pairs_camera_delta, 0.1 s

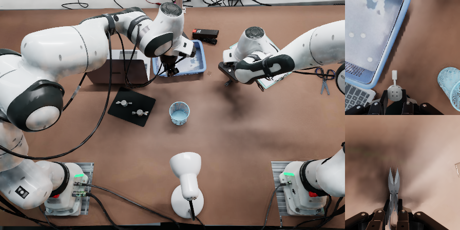R 322 -195 1134, 3 33 94, -68 -69 26, 17. L -21 -198 980, -5 36 93, 50 82 -29, 27. Camera 1028, -2 -32 -95

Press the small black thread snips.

R: position x=+0 y=-3 z=-2 rotation rx=+0.3 ry=-0.2 rz=+0.1 grip=-1 | L: position x=+0 y=+0 z=+0 grip=-26
